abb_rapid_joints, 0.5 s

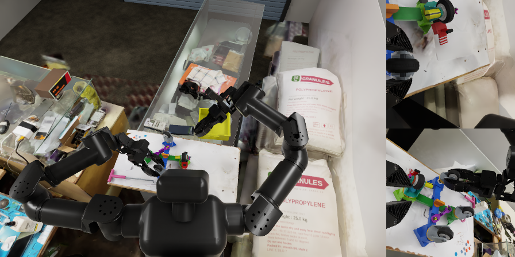R joints -111 -43 109 -85 -73 24 80, 420 -65 167, -45 69 -56, 89 28 -37, 21. L joints -77 80 -77 -135 45 21 -66, 265 116 88, -28 -66 -70, -92 40 -1, 40. Camera -159 -7 1091, 55 -3 -84, -2 -100 3
T_ROB_R: MoveAbsJ [-110.8,-42.7,108.7,-85.0,-73.2,24.2,80.0], vmax, fine, tool0;
T_ROB_R: g_MoveTo 20.5;
T_ROB_L: MoveAbsJ [-77.4,80.4,-76.7,-135.4,44.6,20.7,-65.8], vmax, fine, tool0;
T_ROB_L: g_MoveTo 39.7;

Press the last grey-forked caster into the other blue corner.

T_ROB_R: g_MoveTo 21.0;
T_ROB_L: MoveAbsJ [-75.6,80.1,-78.2,-134.6,42.6,18.8,-64.8], vmax, fine, tool0;
T_ROB_L: g_MoveTo 0.0;
